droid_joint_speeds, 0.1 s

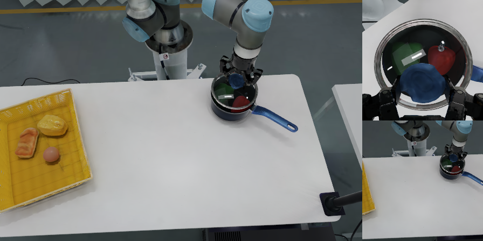R joints 167 -91 -114 -65 90 257, 236 418 155, 0 0 -100, 0 100 0, 62. Camera 781 494 895, -39 -22 -90, -46 89 -1

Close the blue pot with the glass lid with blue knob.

[-0.02, -0.08, -0.08, 0.17, 0.00, -0.02, 0.75]
